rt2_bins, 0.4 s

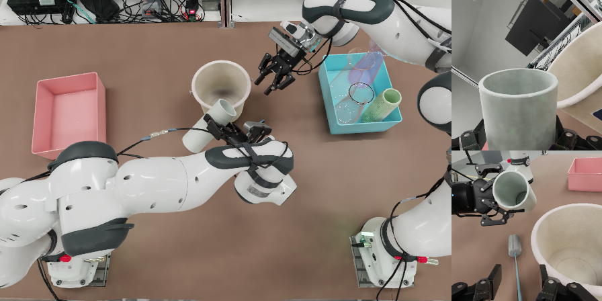R 484 -121 224, -50 63 -59, 83 53 -14, 49. L 368 46 224, 78 62 -13, 30 -55 -78, 74. Camera -62 -14 1057, 35 2 -94, 0 -100 -2

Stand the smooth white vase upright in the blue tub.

0 126 146 160 119 132 115 110 133 121 132 126 132 124 155
